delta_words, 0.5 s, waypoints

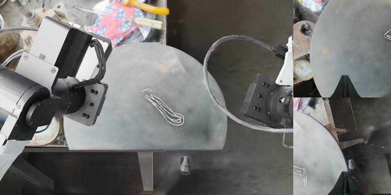R 167 622 238, -27 88 39, 89 38 -23, 0. L -112 615 254, 18 90 40, 92 -1 -39, 0. Camera 897, -2 93 37, 100 2 0

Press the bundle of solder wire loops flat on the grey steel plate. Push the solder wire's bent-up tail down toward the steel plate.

R left 74 down 11 near 28 tipnear 4 cw 11 tipleft 18 L right 95 down 7 near 21 cw 11
